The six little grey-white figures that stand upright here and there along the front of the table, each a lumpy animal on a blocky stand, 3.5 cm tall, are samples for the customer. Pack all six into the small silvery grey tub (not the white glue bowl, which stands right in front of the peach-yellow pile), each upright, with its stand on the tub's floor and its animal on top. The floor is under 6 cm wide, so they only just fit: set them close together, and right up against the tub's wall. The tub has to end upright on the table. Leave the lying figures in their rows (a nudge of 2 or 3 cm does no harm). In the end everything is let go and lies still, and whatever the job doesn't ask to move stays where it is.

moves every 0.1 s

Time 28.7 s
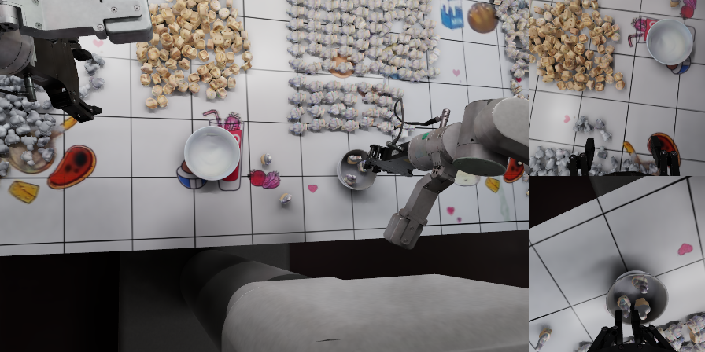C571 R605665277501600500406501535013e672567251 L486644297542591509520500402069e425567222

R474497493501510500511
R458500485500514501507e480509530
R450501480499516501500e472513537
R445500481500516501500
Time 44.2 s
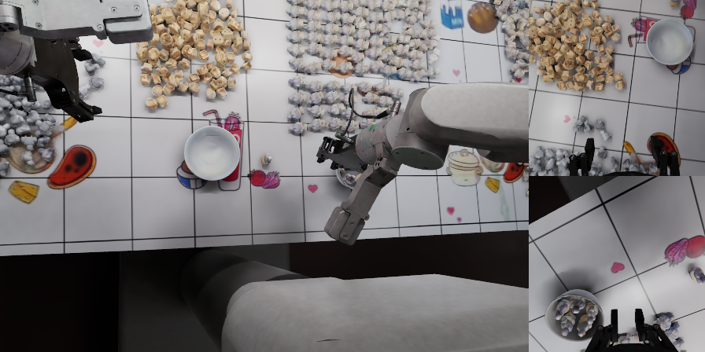C571 R581665279500600500407500536021e652563274 L486644297542591509520500402069e425567222

R445500504501481500500
R447499502500482500500
R451500501500484500500
R463500501500489500500e461493517
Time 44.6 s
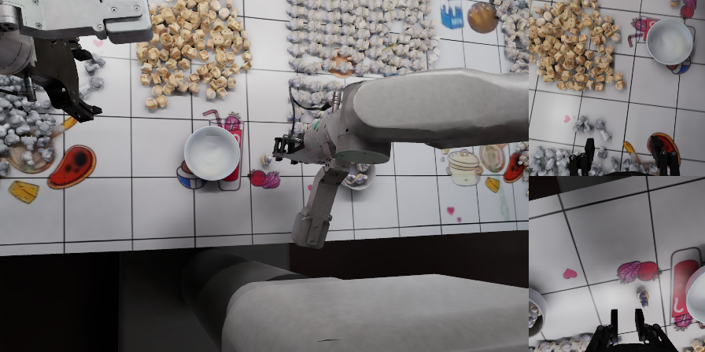C571 R562665279500600500401500515021e635565283 L486644297542591509520500402069e425567222

R475499500500492501500e470489512
R489498503501495500500
R497499502
hold
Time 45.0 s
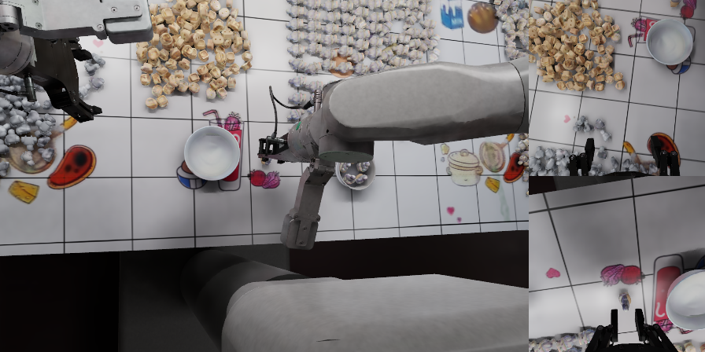C571 R558665279500600500400500510021e628563285 L486644297542591509520500402069e425567222

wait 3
R500502500
R500505500
R500509500
R499512500e493501502
R500511499e492499502
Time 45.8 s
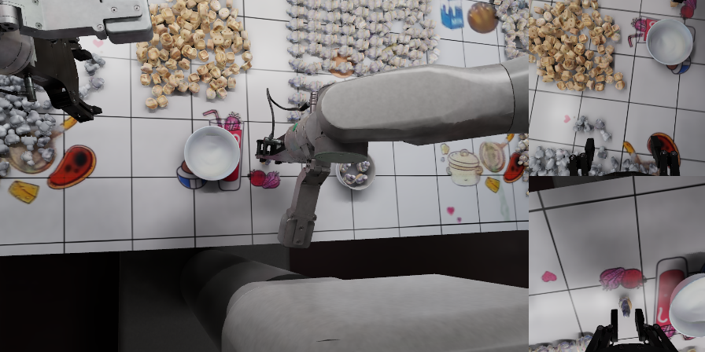C571 R558669279500600500400500509021e627563286 L486644297542591509520500402069e425567222

R500508500
R500504500
hold
hold
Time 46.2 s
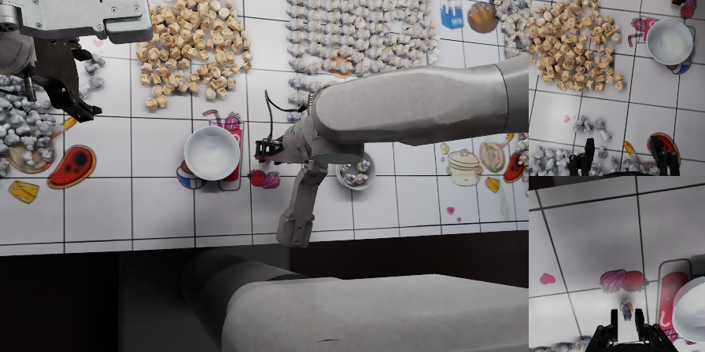C571 R558670280500600500400500509021e626563286 L486644297542591509520500402069e425567222

hold
R500500500500501500485
R500500500500500500485
R500500500500500500491
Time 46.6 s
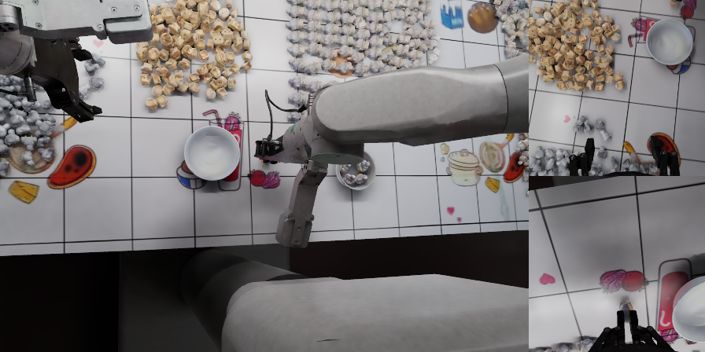C571 R558670280500600500400500510007e626563286 L486644297542591509520500402069e425567222

hold
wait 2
R500494500
R500488500
R502478501
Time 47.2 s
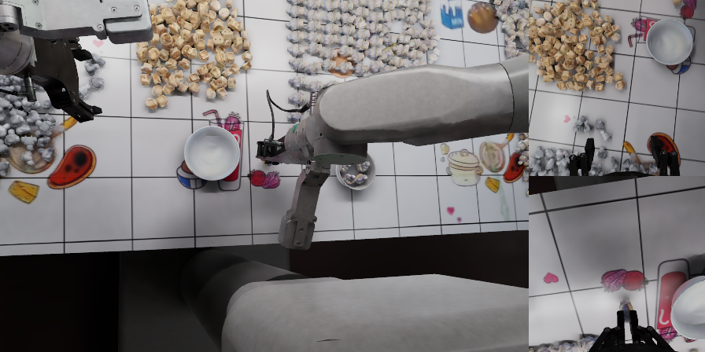C571 R558667279500600499400500510007e627562286 L486644297542591509520500402069e425567222

R505472501
R519476501501502500500
R531483500501504500500e529477490
R545492498500506500500e538479483
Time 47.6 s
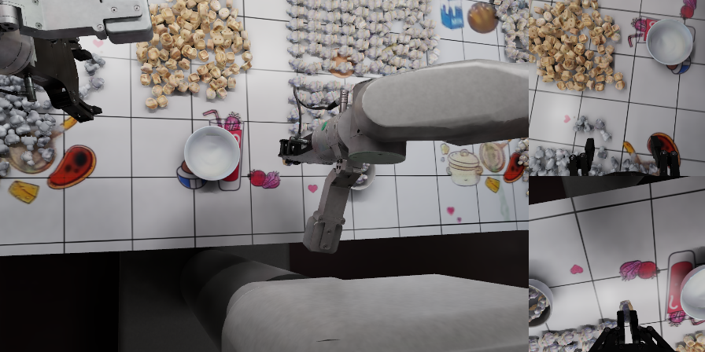C571 R567660278500600499401500513007e636555283 L486644297542591509520500402069e425567222

R552496497501506500500
R557499496500506500500
R557499494500506500500
R553499496500506500500
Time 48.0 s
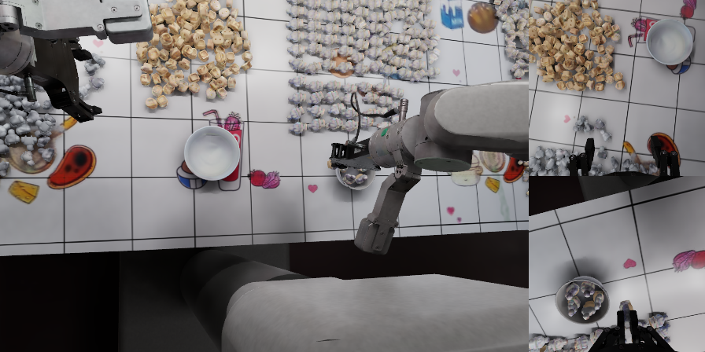C571 R588660277500600500402500519007e654550273 L486644297542591509520500402069e425567222

R548498495500506500500
R535498498500505500500e533506465
R523499498500504500500e525511472
R510500498
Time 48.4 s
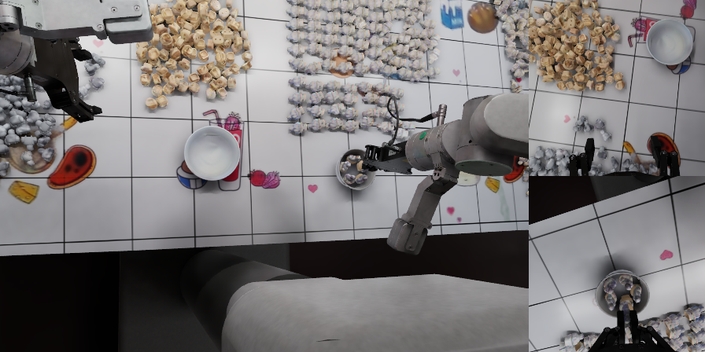C571 R601659276500600500403500525007e666551261 L486644297542591509520500402069e425567222

R503500498
hold
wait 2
R501502501
R502505500
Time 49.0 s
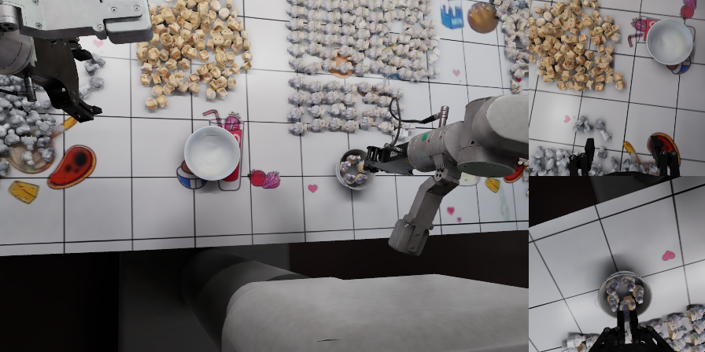C571 R601660276500600500403500525007e667552260 L486644297542591509520500402069e425567222

R501511500
R501516499
R501517499e499516501
R501517499e500517500
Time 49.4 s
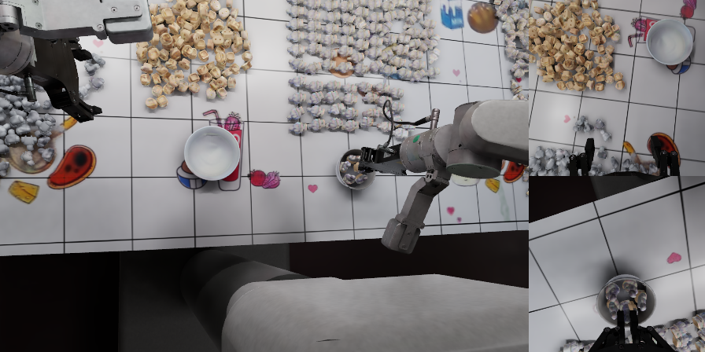C571 R601665277500600500403500525007e666555261 L486644297542591509520500402069e425567222

R500514498
R500510498
R500506500
R500505500
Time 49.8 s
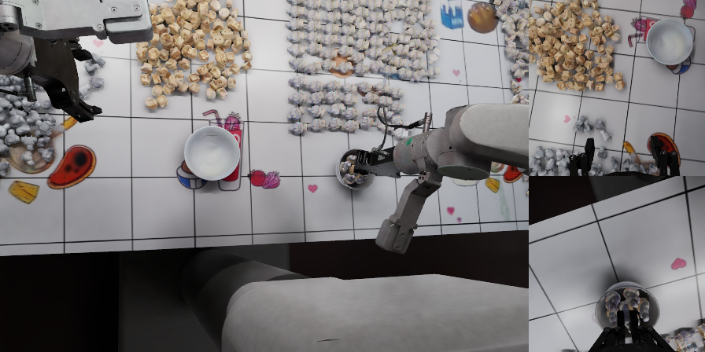C571 R601668276500600500403500525007e666558262 L486644297542591509520500402069e425567222

R500504500
R501504500
R501503500e502506497
Re502505497
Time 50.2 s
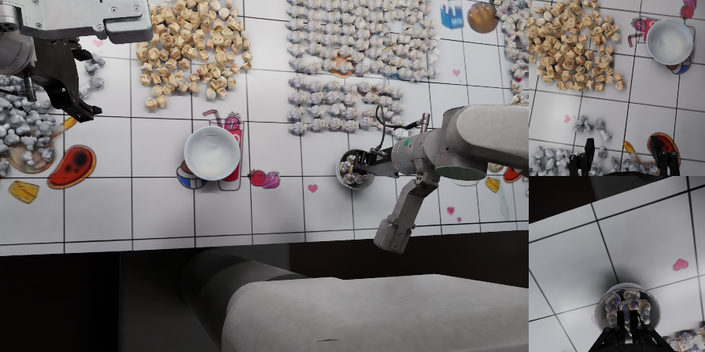C571 R601669276500600500403500525007e666559262 L486644297542591509520500402069e425567222

hold
hold
hold
R500500500500500500505
R500500500500500500505
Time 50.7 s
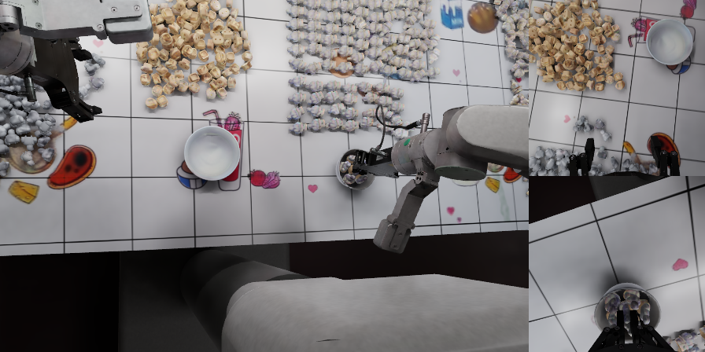C571 R601669276500600500403500525009e666559261 L486644297542591509520500402069e425567222

hold
hold
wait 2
R500494500
R500489500
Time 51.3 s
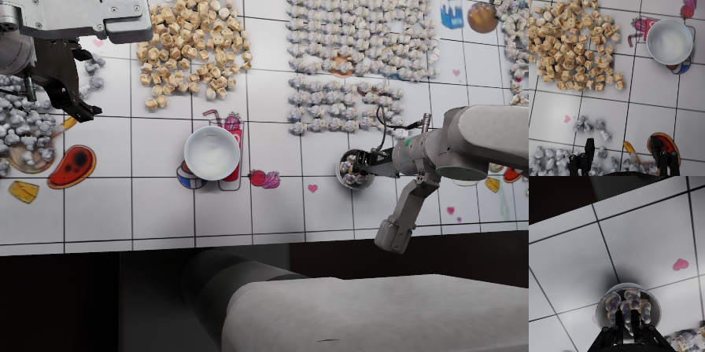C571 R602668276500600500403500525010e666559261 L486644297542591509520500402069e425567222

R500486502
R500486505
R504489517501500500540
R507492528501500500540
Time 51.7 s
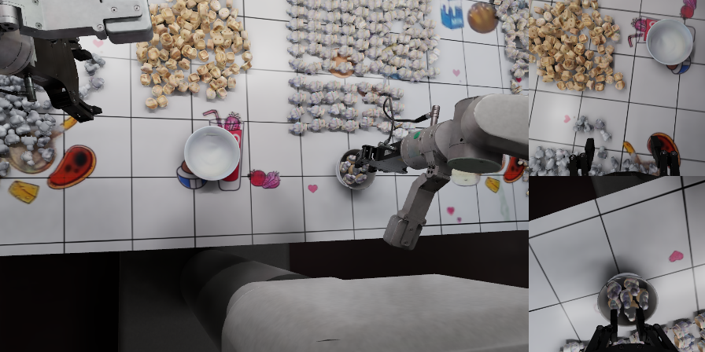C571 R603664279500600499403500524031e667557260 L486644297542591509520500402069e425567222

R511492542501500500540
R513491549501500500528
R513490551502501500517
R512490548501501500507
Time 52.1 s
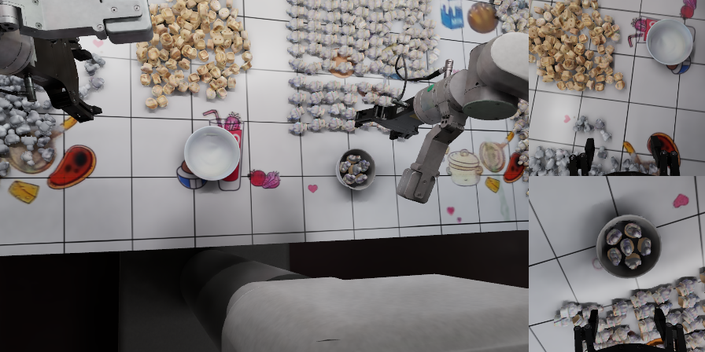C571 R607661296500600499403500525068e665554262 L486644297542591509520500402069e425567222

R509492536
R506494527
R501497512
R499498505
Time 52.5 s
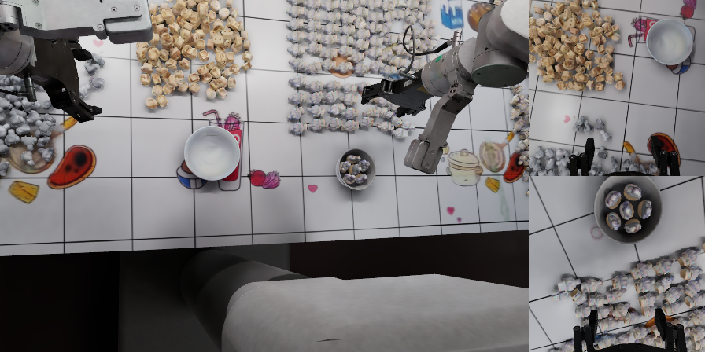C571 R609660305500600499403500525069e663554264 L486644297542591509520500402069e425567222

R498499501
R499499501
R498499501
hold
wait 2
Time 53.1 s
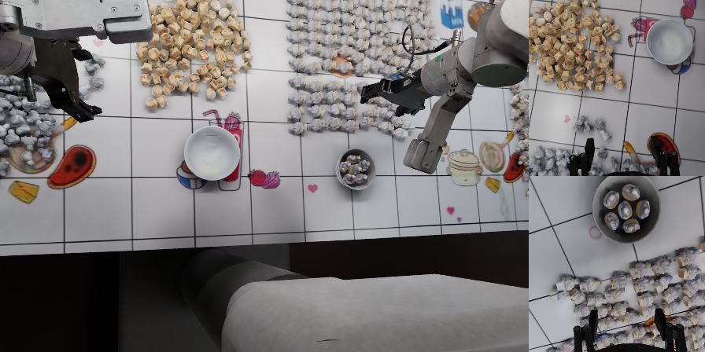C571 R609660305500600499403500525069e663554264 L486644297542591509520500402069e425567222

hold
hold
hold
hold
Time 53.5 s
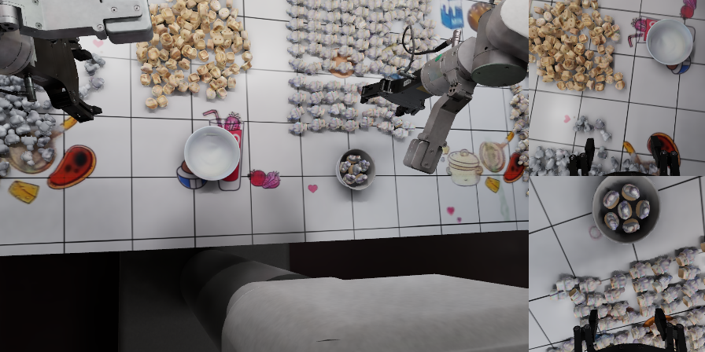C571 R609660305500600499403500525069e663554264 L486644297542591509520500402069e425567222

hold
hold
hold
hold
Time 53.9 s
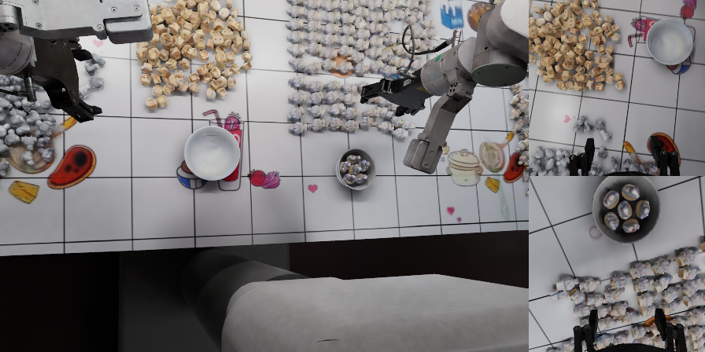C571 R609660305500600499403500525069e663554264 L486644297542591509520500402069e425567222

hold
hold
hold
hold
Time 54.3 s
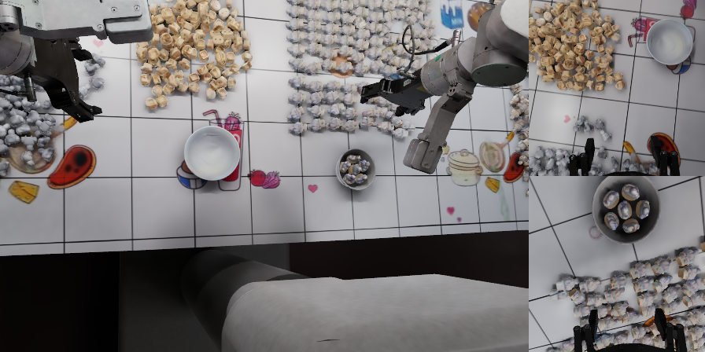C571 R609660305500600499403500525069e663554264 L486644297542591509520500402069e425567222

done
